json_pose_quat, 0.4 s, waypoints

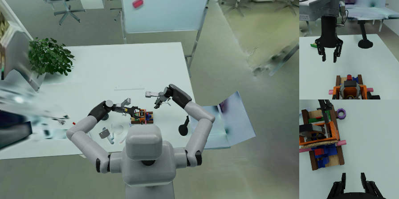R 510 -90 112, 10 34 -93, 97 -22 3, 33. L 443 53 118, -3 -87 -50, -100 3 0, 70. Camera -170 4 1345, 51 -3 -86, -6 -100 0
{"right": {"position": [0.510, -0.090, 0.112], "rotation": [0.102, -0.767, -0.615, -0.149], "gripper": 0.033}, "left": {"position": [0.443, 0.053, 0.118], "rotation": [0.360, 0.602, -0.622, 0.346], "gripper": 0.070}}

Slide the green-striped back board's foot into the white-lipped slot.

{"right": {"position": [0.538, -0.146, 0.104], "rotation": [-0.005, -0.642, -0.761, -0.093], "gripper": 0.034}, "left": {"position": [0.473, 0.068, 0.192], "rotation": [0.291, 0.634, -0.562, 0.444], "gripper": 0.041}}
